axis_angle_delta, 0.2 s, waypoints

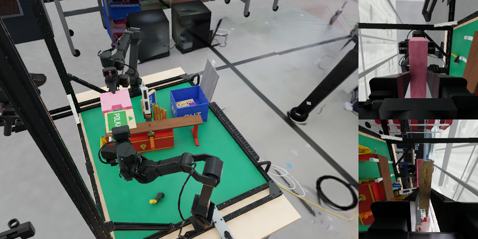R -198 -95 294, 15 99 4, 2 -4 100, 20. L -171 129 297, -13 -99 -4, -1 4 -100, 28. Camera -272 -810 1052, 29 64 -71, 91 -41 0

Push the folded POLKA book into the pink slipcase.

right position: -0.1 0.6 -0.5; rotation: 0.01 0.01 1.00 0.9; gripper: 0.0
left position: 0.0 0.0 0.0; gripper: 0.0
